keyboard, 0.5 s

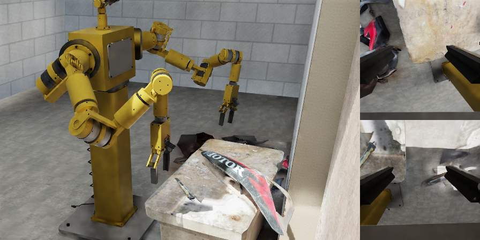R -71 702 1310, -2 100 1, -36 0 -93, 91. L 245 784 2065, -16 98 -11, -55 -18 -81, 91. Camera 886, 0 34 94, 100 0 0

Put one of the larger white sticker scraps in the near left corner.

L> d73 f54 s27 i3 e8 l7
